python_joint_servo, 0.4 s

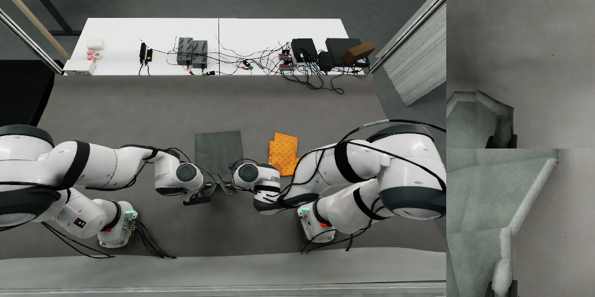R joints 33 6 39 -150 -11 156 89, 116 -95 89, 2 4 -100, -10 -99 -5, 12. L joints -31 6 -42 -150 10 158 91, 117 93 87, 1 -4 -100, -13 99 -4, 12. Camera -63 -5 1060, 39 -2 -92, -2 -100 2
right.servo_j([0.579, 0.101, 0.681, -2.620, -0.193, 2.728, 1.560])
right.gripper.move(0.012)
left.servo_j([-0.539, 0.102, -0.732, -2.621, 0.180, 2.750, 1.581])
left.gripper.move(0.012)

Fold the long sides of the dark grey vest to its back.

right.servo_j([0.775, 0.288, 0.506, -2.626, -0.509, 2.868, 1.900])
right.gripper.move(0.000)
left.servo_j([-0.777, 0.292, -0.515, -2.618, 0.560, 2.885, 1.207])
left.gripper.move(0.000)
